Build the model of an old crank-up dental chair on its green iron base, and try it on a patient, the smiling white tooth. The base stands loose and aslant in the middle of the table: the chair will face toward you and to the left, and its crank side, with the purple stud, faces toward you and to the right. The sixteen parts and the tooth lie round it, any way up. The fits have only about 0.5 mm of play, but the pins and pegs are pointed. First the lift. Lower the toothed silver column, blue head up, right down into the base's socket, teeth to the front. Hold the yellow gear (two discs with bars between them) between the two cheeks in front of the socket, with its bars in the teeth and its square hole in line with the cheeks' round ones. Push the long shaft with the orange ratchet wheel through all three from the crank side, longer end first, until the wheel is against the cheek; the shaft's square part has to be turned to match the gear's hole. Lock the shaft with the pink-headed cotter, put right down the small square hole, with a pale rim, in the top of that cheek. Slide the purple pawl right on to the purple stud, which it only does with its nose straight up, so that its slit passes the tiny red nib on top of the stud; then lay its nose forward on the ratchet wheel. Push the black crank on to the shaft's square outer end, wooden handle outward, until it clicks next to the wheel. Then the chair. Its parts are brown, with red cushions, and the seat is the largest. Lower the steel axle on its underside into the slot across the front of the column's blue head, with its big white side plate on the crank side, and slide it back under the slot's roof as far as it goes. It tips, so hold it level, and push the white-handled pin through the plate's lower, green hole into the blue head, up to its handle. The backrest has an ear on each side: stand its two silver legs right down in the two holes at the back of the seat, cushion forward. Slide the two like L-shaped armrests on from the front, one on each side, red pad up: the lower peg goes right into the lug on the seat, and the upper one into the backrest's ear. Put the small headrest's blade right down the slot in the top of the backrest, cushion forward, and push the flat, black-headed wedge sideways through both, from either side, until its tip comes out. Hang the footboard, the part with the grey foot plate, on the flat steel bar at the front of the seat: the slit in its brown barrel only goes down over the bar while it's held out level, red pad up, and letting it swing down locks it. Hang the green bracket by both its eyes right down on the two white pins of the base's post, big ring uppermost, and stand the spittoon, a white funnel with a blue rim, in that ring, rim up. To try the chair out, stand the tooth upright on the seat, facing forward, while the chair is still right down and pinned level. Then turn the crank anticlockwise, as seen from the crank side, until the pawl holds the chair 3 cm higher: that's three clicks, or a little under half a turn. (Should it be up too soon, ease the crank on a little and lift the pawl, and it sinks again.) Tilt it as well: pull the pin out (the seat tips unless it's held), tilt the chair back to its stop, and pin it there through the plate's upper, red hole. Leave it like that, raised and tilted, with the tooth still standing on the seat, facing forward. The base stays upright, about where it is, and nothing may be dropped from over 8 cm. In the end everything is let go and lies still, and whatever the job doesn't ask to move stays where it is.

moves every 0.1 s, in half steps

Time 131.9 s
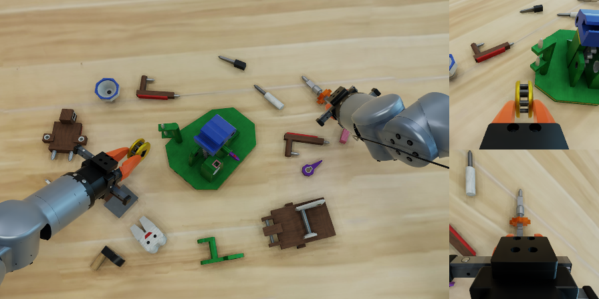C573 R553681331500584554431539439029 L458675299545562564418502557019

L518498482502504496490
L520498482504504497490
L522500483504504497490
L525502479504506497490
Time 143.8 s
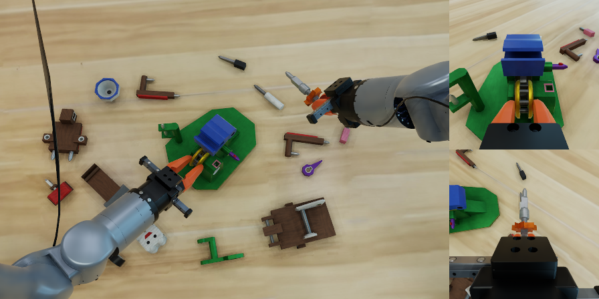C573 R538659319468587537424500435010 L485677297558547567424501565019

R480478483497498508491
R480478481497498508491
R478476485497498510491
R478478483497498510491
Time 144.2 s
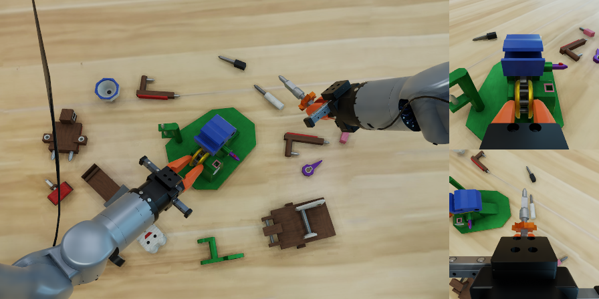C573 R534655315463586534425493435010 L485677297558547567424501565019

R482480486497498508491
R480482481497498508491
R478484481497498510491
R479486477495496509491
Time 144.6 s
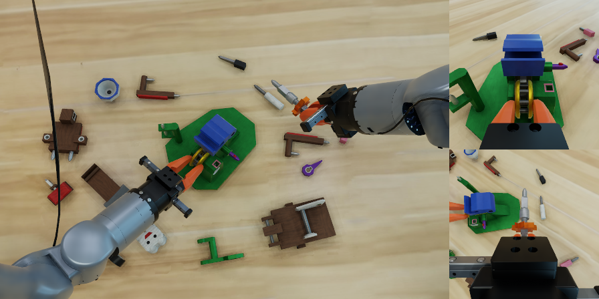C573 R531653311457585530426486434010 L485677297558547567424501565019

R481488477495498509491
R478486479497498510491
R479486477497498508491
R479488477495498507491
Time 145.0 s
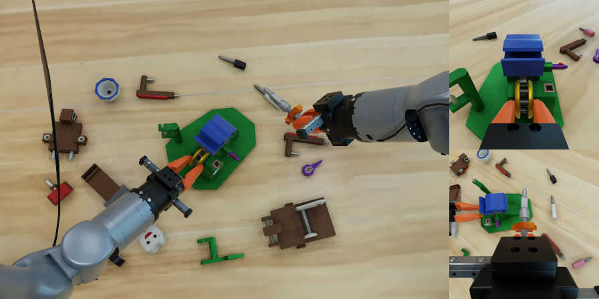C573 R527651306452584527428480434010 L485677297558547567424501565019

R482490482497496508491
R484496480497498508491
R483500478497498510491
R481504475495496509491
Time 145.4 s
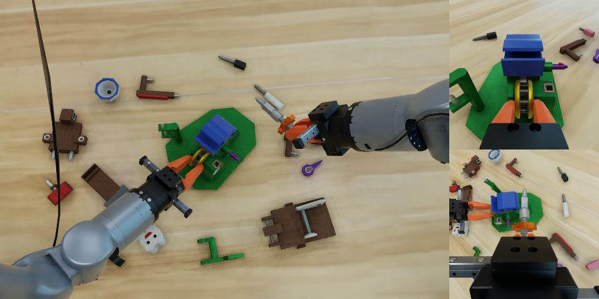C573 R524651302447581523430473433010 L485677297558547567424501565019

R481504475495498509491
R481502475495498509491
R481502473495496507491
R481504475497496508491
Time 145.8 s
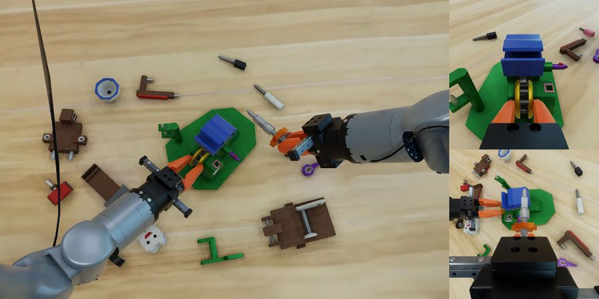C573 R521653297442579519433466434010 L485677297558547567424501565019

R484502480497498508491
R488506482497498508491
R486512482497498508491
R489516478495498507491
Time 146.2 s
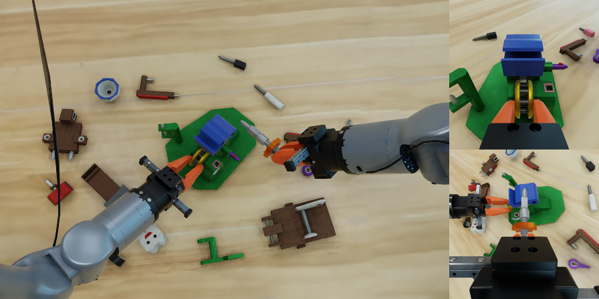C573 R519655293437576516436461434010 L485677297558547567424501565019

R487516478495498507491
R488518480495498507491
R487518478495498507491
R489520478493498507491
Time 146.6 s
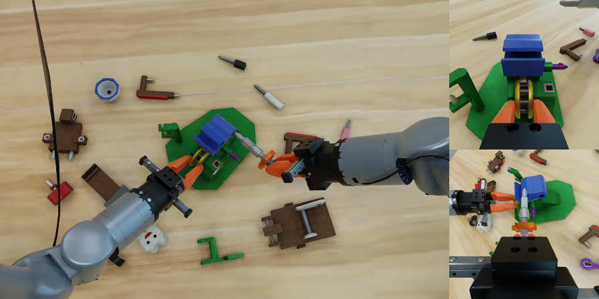C573 R516659289433573512439455435010 L485677297558547567424501565019

R488518480495498505491
R490520485495498505491
R490522483495498507491
R492524485493500507491
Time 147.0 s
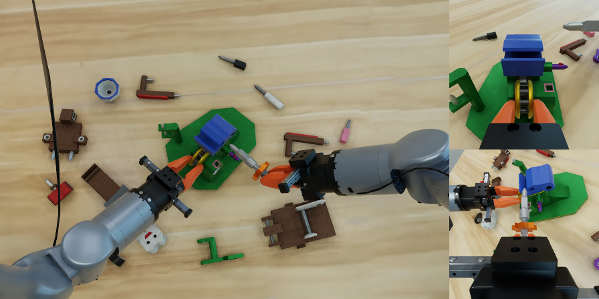C573 R514663286429570509442450436010 L485677297558547567424501565019

R492524485493500505491
R494524487493498505491
R492524485493498507491
R494524487493500507491
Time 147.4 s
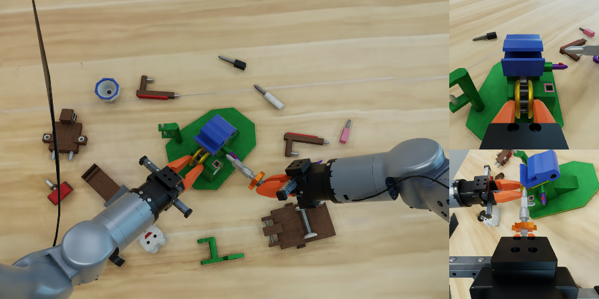C573 R513668283425566505446444438010 L485677297558547567424501565019

R494522487495500505491
R493522491495500505491
R493522489493498507491
R495522491491500505491
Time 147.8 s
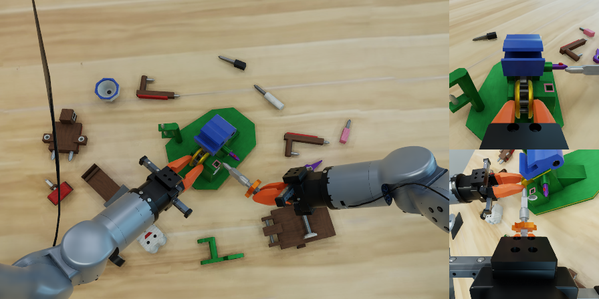C573 R512672281422563502449439440010 L485677297558547567424501565019

R497520494494500503491
R497516496495500505491
R497514496495500505491
R497514496496500503491
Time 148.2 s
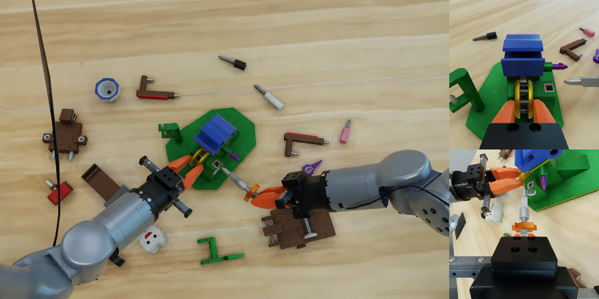C573 R511676279420560500451435442010 L485677297558547567424501565019

R497512496496500503491
R497510496
R498508500496500501491
R498506500
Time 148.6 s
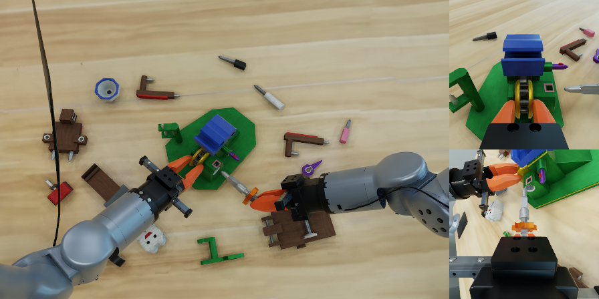C573 R511678278419559498452433444010 L485677297558547567424501565019

R498508502
R496508501
R496510499498500502491
R496508499
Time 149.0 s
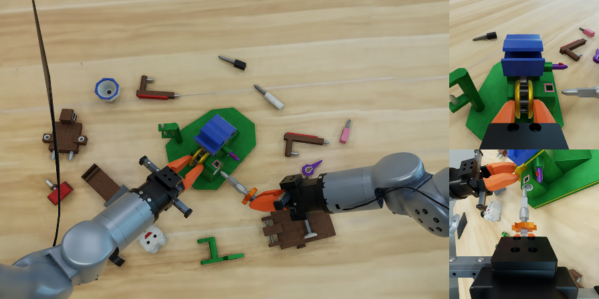C573 R511679279419558498452432444010 L485677297558547567424501565019

R498510500
R496508499498500502491
R496510499
R498510502498500502491
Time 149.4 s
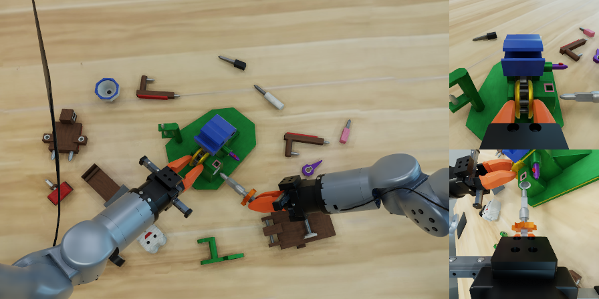C573 R510681278418558497453431445010 L485677297558547567424501565019

R498508500
R498504500
hold
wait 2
R494498503500498502491
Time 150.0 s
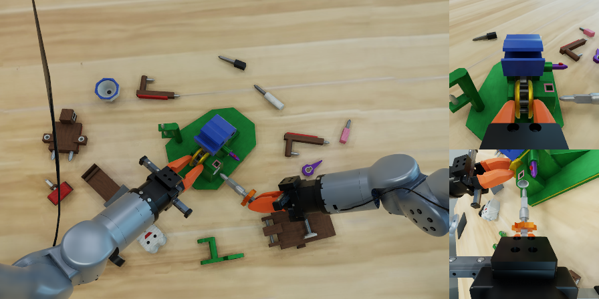C573 R510682278418557496454430446010 L485677297558547567424501565019

R491496507499498504491 L500500502502500500490
R491498509
R491500511 L500500500504500499490
R489500511
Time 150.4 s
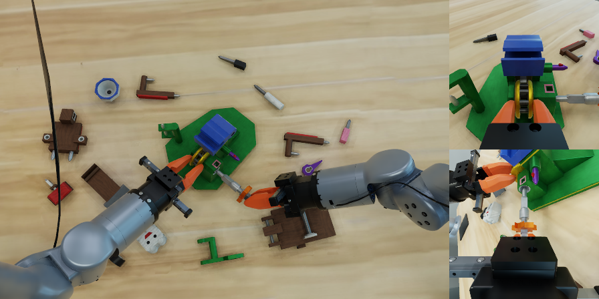C573 R508682280417556496455429445010 L486677297558546567424501565019

R489500509
R487500510
R484500512
R484500512
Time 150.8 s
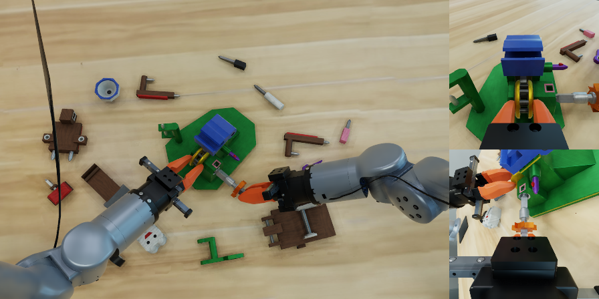C573 R505682283417556496455429446010 L485677297558545567424500565019

R484500512
R482502512
R484502512
R491500507
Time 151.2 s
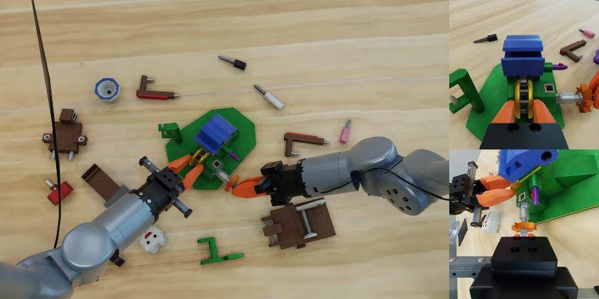C573 R503682285417556496455429446010 L485677297558545568424500565019

R491500507
R489500509
R489500509
R489500507
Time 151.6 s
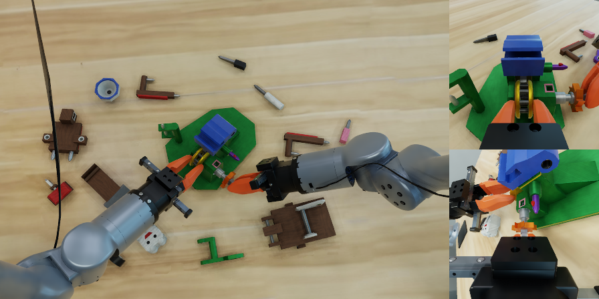C573 R501682287417556496455429446010 L486677297558545568424500565019

R489500507
R491500507
R491500505
R491500505
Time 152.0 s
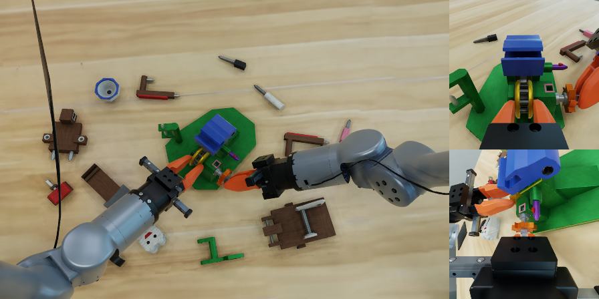C573 R499682288417556496455429446010 L486677297558545568424500565019

R491500507
R491500507
R493500505
R496500503
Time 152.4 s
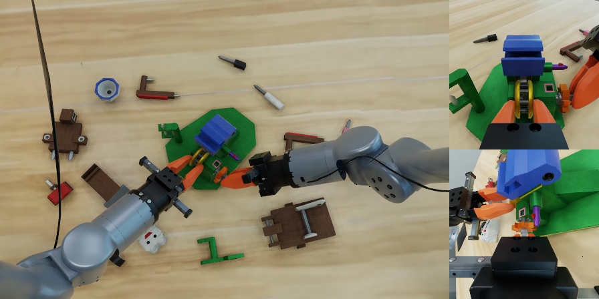C573 R498682289417556496455429446010 L485677297558545568424500565019

R493500505
R491500507
R491500507
R493500507
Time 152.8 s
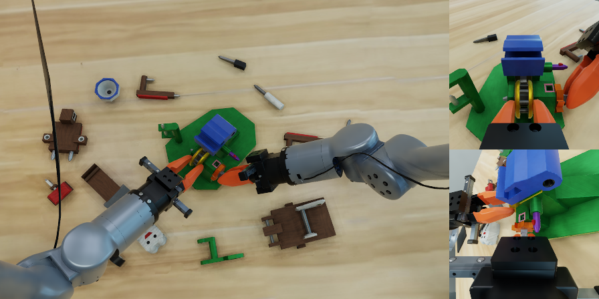C573 R496682290417556496455429446010 L485677297558545568424500565019

R495498505
R496498503
R496500503
R496500503
R496498503
R498498504
R498498504
R496498503
R496498503
R498498504
R498498504
R496498503
R496498503
R498498504
R498500502
R500500500
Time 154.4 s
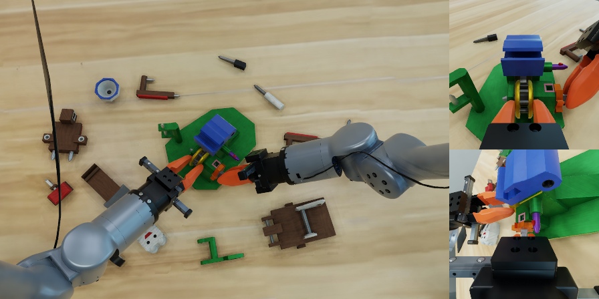C573 R496682290417556496455429446010 L485677297558545568424500565019

R500500500500500500514 L500500500500500500514
R500500500500500500513 L500500500500500500513
R500500500500500500509 L498502500500500500509
hold
